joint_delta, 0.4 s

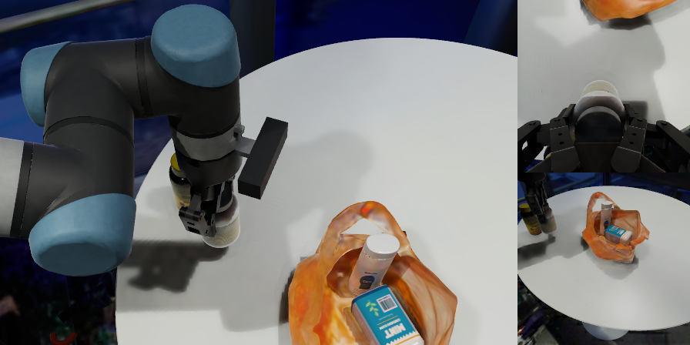R joints -193 -100 124 -114 -90 27, 402 43 100, 0 -1 -100, -64 -77 1, 53. Camera 326 -328 730, 19 53 -83, 94 -34 0

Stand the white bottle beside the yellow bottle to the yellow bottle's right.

R477495552454500477460
